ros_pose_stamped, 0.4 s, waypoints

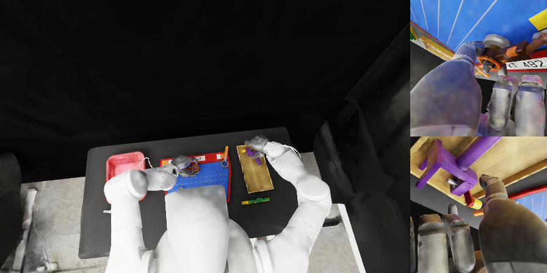R 538 -299 55, 11 6 -99, -96 -24 -12, 60, tips -57 -59 199, -54 -131 199, -26 -77 96, -8 -80 90, 10 -87 79. L 465 26 39, -6 -46 -88, 99 -12 -1, 37, tips -49 73 195, -49 121 196, -25 79 99, -6 81 93, 14 87 83. Camera 62 -8 1295, 43 -3 -90, -9 -100 -1
right_pose: {position: {x: 0.5382, y: -0.2986, z: 0.0554}, orientation: {x: -0.787, y: 0.614, z: -0.022, w: 0.058}}
right_gripper: {position: 0.0597}
right_thumb: {thumb_x: -0.0569, thumb_y: -0.0595, thumb_z: 0.1993}
right_index: {index_x: -0.0539, index_y: -0.1314, index_z: 0.1990}
right_middle: {middle_x: -0.0265, middle_y: -0.0771, middle_z: 0.0956}
right_ring: {ring_x: -0.0084, ring_y: -0.0803, ring_z: 0.0904}
right_little: {little_x: 0.0098, little_y: -0.0866, little_z: 0.0791}
left_pose: {position: {x: 0.4651, y: 0.0259, z: 0.0386}, orientation: {x: 0.727, y: 0.644, z: -0.182, w: 0.157}}
left_gripper: {position: 0.0372}
left_thumb: {thumb_x: -0.0492, thumb_y: 0.0731, thumb_z: 0.1946}
left_index: {index_x: -0.0485, index_y: 0.1207, index_z: 0.1959}
left_middle: {middle_x: -0.0247, middle_y: 0.0793, middle_z: 0.0987}
left_ring: {ring_x: -0.0055, ring_y: 0.0810, ring_z: 0.0931}
left_little: {little_x: 0.0138, little_y: 0.0868, little_z: 0.0835}

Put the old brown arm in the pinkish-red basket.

right_pose: {position: {x: 0.5382, y: -0.2987, z: 0.0554}, orientation: {x: -0.787, y: 0.614, z: -0.022, w: 0.058}}
right_gripper: {position: 0.0626}
right_index: {index_x: -0.0539, index_y: -0.1313, index_z: 0.1990}
left_pose: {position: {x: 0.4663, y: 0.0264, z: 0.0617}, orientation: {x: 0.725, y: 0.645, z: -0.180, w: 0.158}}
left_gripper: {position: 0.0000}
left_thumb: {thumb_x: -0.0494, thumb_y: 0.0726, thumb_z: 0.1947}
left_index: {index_x: -0.0482, index_y: 0.1200, index_z: 0.1958}
